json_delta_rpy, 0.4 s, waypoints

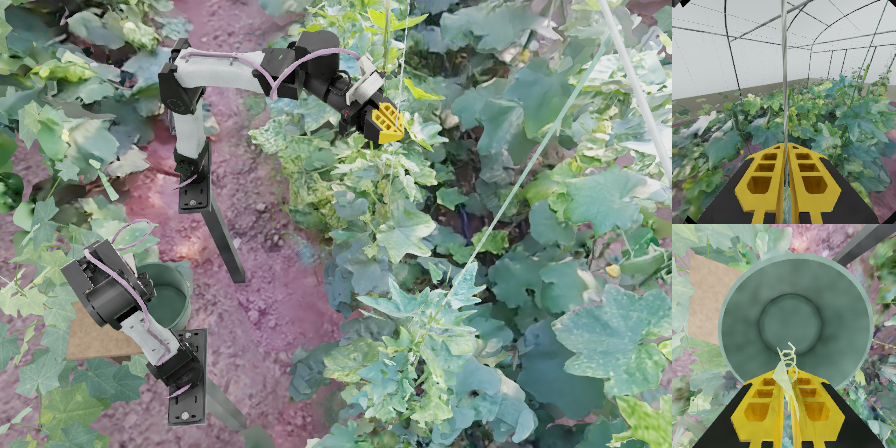R -139 -47 684, -5 14 -99, 94 34 0, 4. L 462 9 1225, 71 -70 -2, -70 -71 1, 3. Camera 324 -575 2046, 2 45 -89, 100 -8 -2

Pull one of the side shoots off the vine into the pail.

{"right": {"position": {"x": -9.2, "y": 5.2, "z": -59.0}, "rotation": {"roll": 0.3, "pitch": 0.1, "yaw": 0.1}, "grip": 0.00}, "left": {"position": {"x": 0.1, "y": 0.0, "z": 0.0}, "rotation": {"roll": -0.1, "pitch": 0.0, "yaw": 0.0}, "grip": 0.00}}
